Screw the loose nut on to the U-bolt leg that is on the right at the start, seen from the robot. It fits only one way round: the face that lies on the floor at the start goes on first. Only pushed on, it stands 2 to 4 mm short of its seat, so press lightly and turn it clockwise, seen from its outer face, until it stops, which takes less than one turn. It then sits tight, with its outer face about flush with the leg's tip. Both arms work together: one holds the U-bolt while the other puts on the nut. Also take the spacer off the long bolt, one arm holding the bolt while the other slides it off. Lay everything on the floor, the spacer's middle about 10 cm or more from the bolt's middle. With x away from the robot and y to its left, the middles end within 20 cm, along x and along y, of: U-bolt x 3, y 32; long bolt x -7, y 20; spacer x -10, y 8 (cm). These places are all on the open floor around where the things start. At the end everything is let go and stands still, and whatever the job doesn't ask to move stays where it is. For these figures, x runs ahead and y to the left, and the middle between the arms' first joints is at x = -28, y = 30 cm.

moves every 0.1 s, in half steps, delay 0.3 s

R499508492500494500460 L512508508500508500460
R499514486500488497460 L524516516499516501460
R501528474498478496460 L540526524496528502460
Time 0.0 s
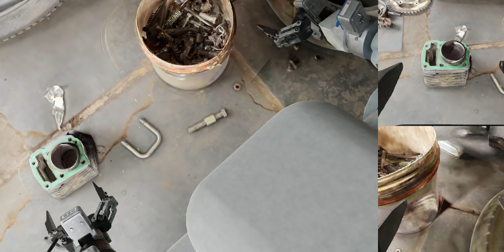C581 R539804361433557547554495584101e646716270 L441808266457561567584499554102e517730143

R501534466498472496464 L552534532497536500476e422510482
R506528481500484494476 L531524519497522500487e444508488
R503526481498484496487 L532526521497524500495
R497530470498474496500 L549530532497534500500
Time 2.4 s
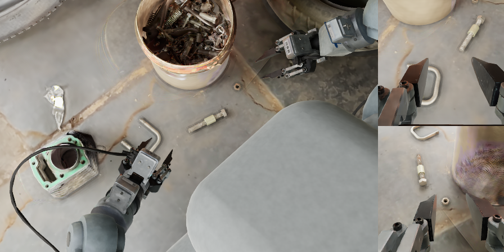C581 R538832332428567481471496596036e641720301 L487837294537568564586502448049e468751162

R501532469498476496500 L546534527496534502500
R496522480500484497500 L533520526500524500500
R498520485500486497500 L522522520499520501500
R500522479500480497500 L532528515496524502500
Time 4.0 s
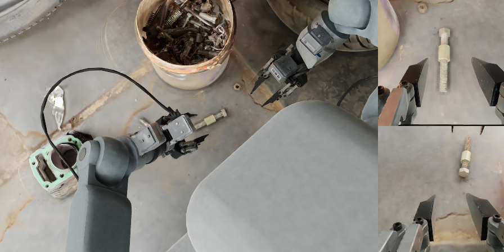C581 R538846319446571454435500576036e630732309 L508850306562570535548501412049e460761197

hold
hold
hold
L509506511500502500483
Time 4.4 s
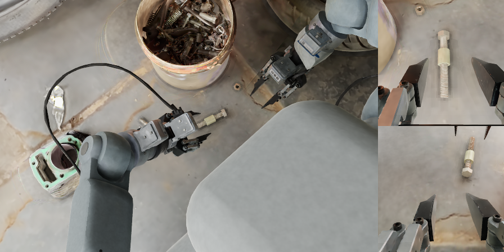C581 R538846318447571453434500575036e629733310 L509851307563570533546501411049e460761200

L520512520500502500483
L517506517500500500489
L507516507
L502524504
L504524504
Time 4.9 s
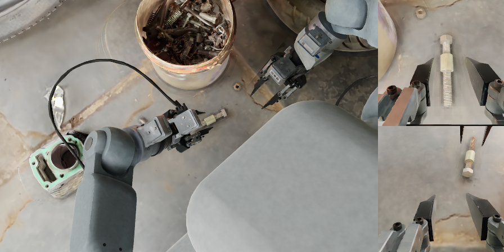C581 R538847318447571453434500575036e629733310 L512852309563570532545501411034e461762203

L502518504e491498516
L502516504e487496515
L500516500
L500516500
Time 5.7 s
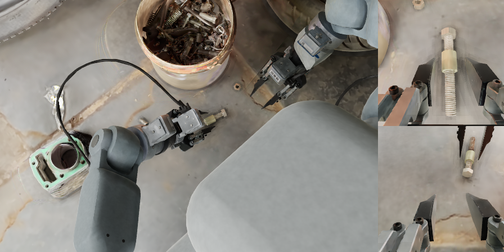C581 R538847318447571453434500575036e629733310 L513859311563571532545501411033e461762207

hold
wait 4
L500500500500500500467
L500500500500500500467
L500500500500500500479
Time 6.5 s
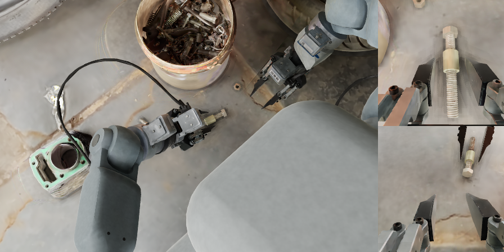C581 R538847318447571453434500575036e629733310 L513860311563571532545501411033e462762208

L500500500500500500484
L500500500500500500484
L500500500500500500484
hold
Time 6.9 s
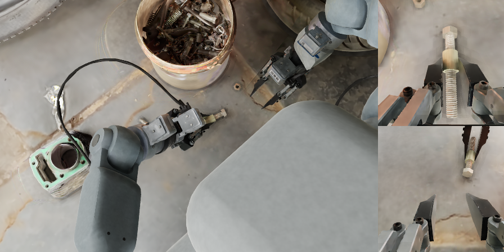C581 R538847318447571453434500575036e629733310 L513860311563571532545501411017e462762208

hold
L504484498
L510468498500496500490
L529466494500486500490
L543474487501480499490
L547480483500484497490
L526488488500490497490e507498474
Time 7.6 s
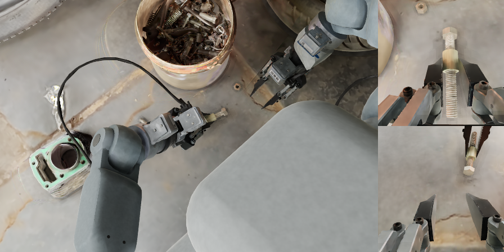C581 R538847318447571453434500575036e629733310 L514857311561571534548501412017e462762205

L520490496501490499490
L518498492500490500490
L526498488499492499490
L521498492500492500490
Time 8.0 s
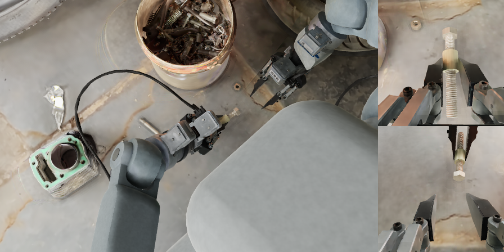C581 R538847318447571453434500575036e629733310 L520853310558571541558500418017e466763197

L520496496501492499490
L521496494500492497490
L518498495499492499490
L517496496500494500490e504498490
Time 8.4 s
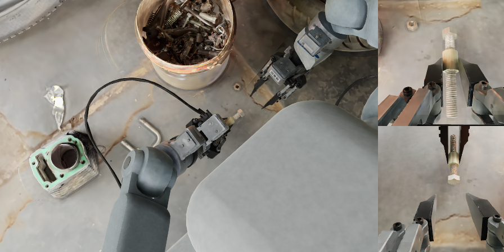C581 R538847318447571453434500575036e629733310 L524853309555571545563501422017e469763194

L510496498e497498495
L504498496
hold
hold
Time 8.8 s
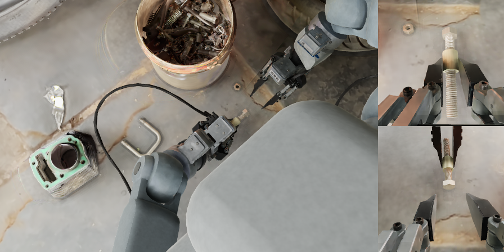C581 R538847318447571453434500575036e629733310 L527853308553571547566500425017e471763191

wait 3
R494510492
R485520484
R488514487
R490512491
R491514492
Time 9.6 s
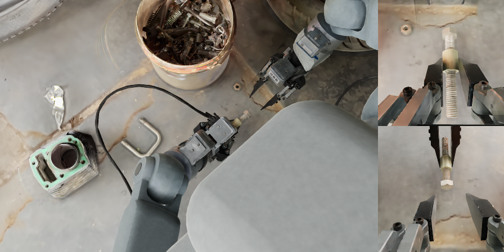C581 R537848317447571453434500575036e628734309 L527853308553571547566500425017e471763191

R488514487
R492512491
R493510493
R494510495
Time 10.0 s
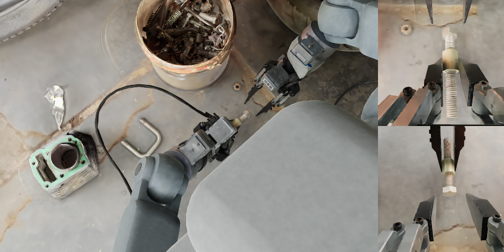C581 R535851314447571453434500575036e626736308 L527853308553571547566500425017e471763191

R493510493
R493510493
R496506496
hold
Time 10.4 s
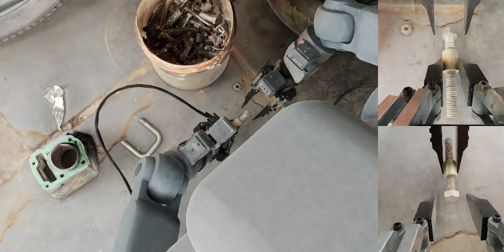C581 R534853312447571453434500575036e625738307 L527853308553571547566500425017e471763191

hold
hold
hold
hold
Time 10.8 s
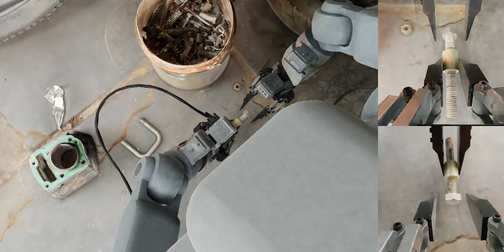C581 R533854311447571453434500575036e625739306 L527853308553571547566500425017e471763191

R500500500500500500464
R500500500500500500464
R500500500500500500476
R500500500500500500484
R500500500500500500484
R500500500500500500484
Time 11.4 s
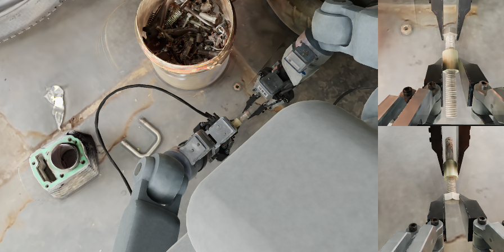C581 R533854312447571453434500575017e624739306 L527853308553571547566500425017e470763191

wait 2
L493500493
L485500487
L467500471
L455500457
L447500451
L455500455
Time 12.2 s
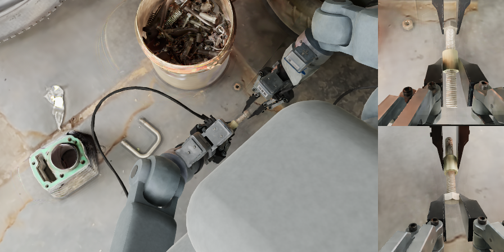C581 R533854312447571453434500575017e624739306 L524853306553571547566500425017e469762189

L470500468
R512506511 L479508476
R521510519 L486510480
R523510523 L484516478
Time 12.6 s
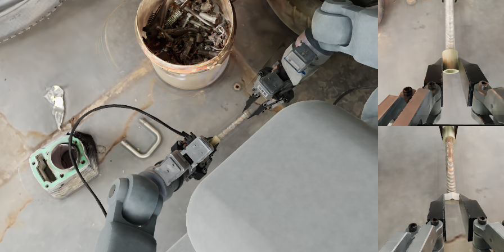C581 R533854312447571453434500575017e624739307 L514853297552571547566501425017e464759182

R514506518 L490514484
R508508515 L496516489
R504510511 L499518492
R502512507 L499520492
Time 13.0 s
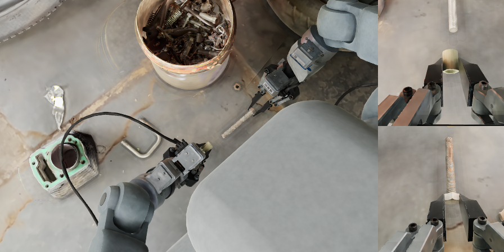C581 R537856314447571453434500575017e624739307 L511854294553571547566501425017e462757180

R502512504 L501518496
R503512505 L500518497
R503512505 L500516497
R502508504 L500512497
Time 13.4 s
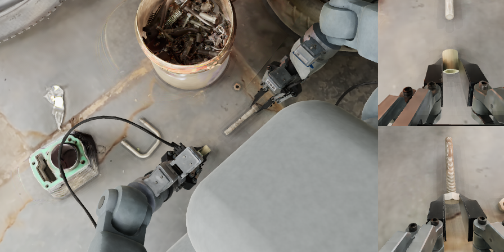C581 R538858316447571453434500575017e623740308 L510857293553571547566501425017e462757180

R499504501 L501506499
hold
hold
L503502500
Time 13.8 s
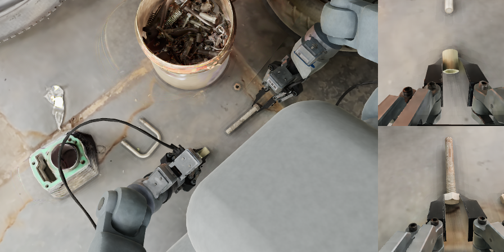C581 R539860317447571453434500575017e622741308 L509860292553571547566500425017e462758180

hold
hold
hold
hold
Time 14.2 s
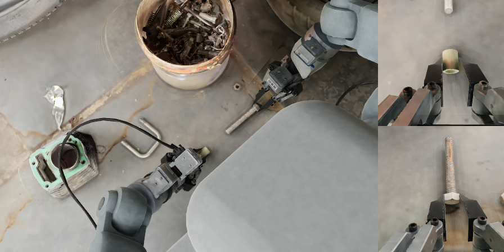C581 R539860317447571453434500575017e621741308 L509860292553571547566500425017e462758181

R500500500500500500519 L500500500500500500540
R500500500500500500519 L500500500500500500540
R500500500500500500516 L500500500500500500540
R500500500500500500505 L500500500500500500540
L500500500500500500537
L500500500500500500525
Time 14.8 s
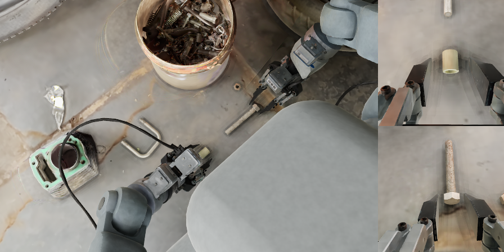C581 R539860316447571453434500575032e621741308 L509860292553571547566500425048e462758181

L500500500500500500511
hold
hold
hold
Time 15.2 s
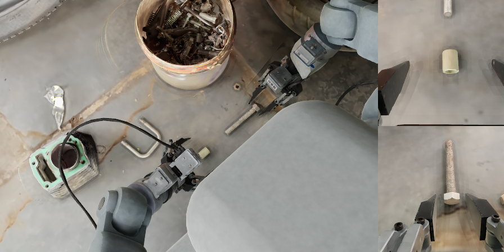C581 R539860316447571453434500575035e621741308 L509860292553571547566500425090e462758181

hold
R499490501 L499478501499498499500
R499480501 L496458502499494499500
R500466503503500497500 L487448502494482498500
R501456501 L483450501488472495500
R495458503507498495500 L479462506487470494500
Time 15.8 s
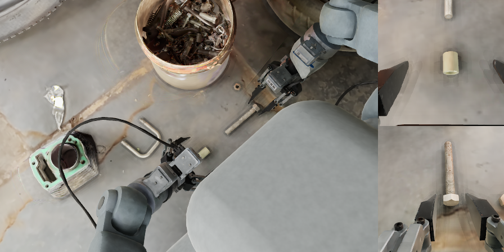C581 R538859317447571453434500575035e622740308 L509857293552571547567500426091e462757179

R492470506511496491500 L476478506487468494500
R488480505512496492500 L476490506487466491500
R488486508512496492500 L480494504488468489500
R492492506511496491500 L475498504487468491500
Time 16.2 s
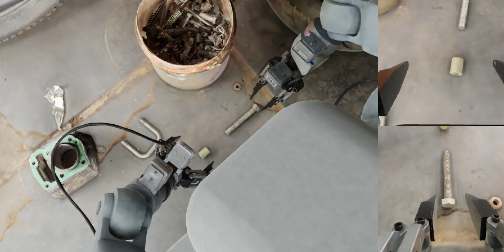C581 R538853318450575456434500575035e627736309 L504850294545574550580492441091e465756174

R491492508512496489500 L475498504485468490500
R491494508512496489500 L478498504487468488500
R486494509512496492500 L475498504487468488500
R489496509511496491500 L476500503484468488500
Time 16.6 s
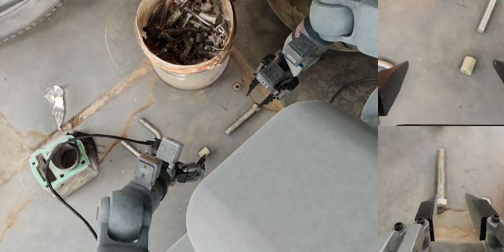C581 R537851320457582462432499573035e628733310 L499849295537576552591481463091e472757172

R489498509511496491500 L473498506484468488500
R488498508512496489500 L475498504484468488500
R488498505511496491500 L473500503482470490500
R483498504511496491500 L473502503481472491500
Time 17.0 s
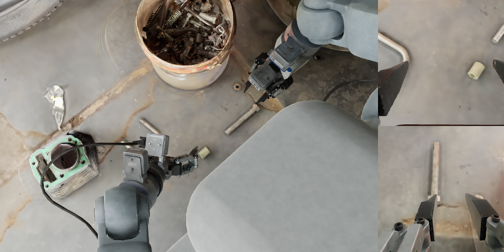C581 R535851322465588468430498571035e627733311 L494849296532580552595470488091e478758172

R488500508512498489500 L466506499476472494500e366478534
R486498504511498491500 L473508497473474495500e405484541
R488500505511496491500 L472506502476476497500
R488500505511496491500 L472506505476476500500
